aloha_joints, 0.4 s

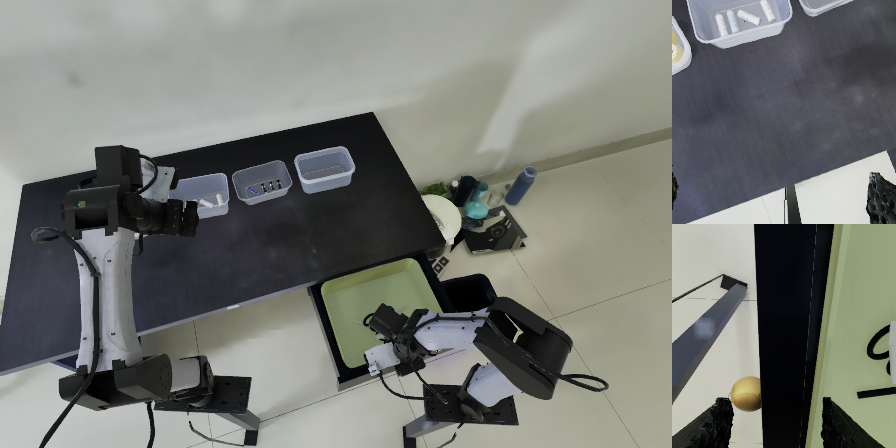R joints 55 89 27 -27 0 -57, 107 -161 -51, 0 0 -100, 93 36 0, 46. L joints 12 76 100 -83 6 11, 278 352 316, 51 0 -86, -2 -100 -1, 94. Camera -138 17 960, 55 0 -84, 3 -100 2
[0.208, 1.333, 1.738, -1.448, 0.106, 0.192, 1.00, 0.958, 1.560, 0.473, -0.479, -0.005, -0.999, 0.49]

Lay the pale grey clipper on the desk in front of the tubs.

[0.208, 1.333, 1.738, -1.448, 0.106, 0.192, 1.00, 0.919, 1.444, 0.565, -0.703, -0.006, -0.965, 0.49]
